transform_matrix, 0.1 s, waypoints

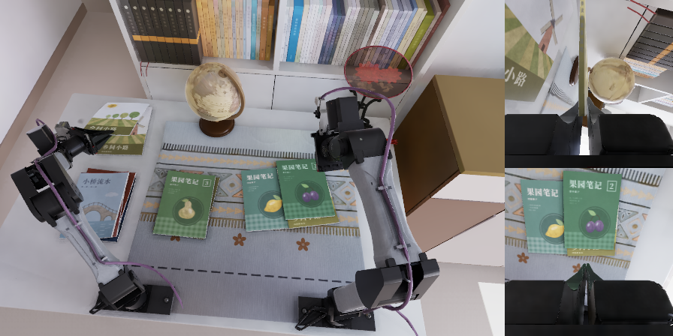R 330 -202 266, 50 11 -86, 21 -98 0, 0. L 498 477 101, 85 -45 -26, 30 1 96, 4. Camera -100 -35 966, 50 2 -87, 7 -100 2
right matrix: 0.841 0.215 0.497 0.330 0.187 -0.977 0.105 -0.202 0.508 0.005 -0.861 0.266; gripper: 0.000
left matrix: 0.426 0.296 0.855 0.498 0.894 0.006 -0.448 0.477 -0.138 0.955 -0.262 0.101; gripper: 0.004

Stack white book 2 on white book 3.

right matrix: 0.841 0.220 0.495 0.331 0.189 -0.975 0.113 -0.202 0.507 -0.001 -0.862 0.267
left matrix: 0.427 0.308 0.850 0.501 0.893 0.007 -0.451 0.476 -0.145 0.951 -0.272 0.079; gripper: 0.000
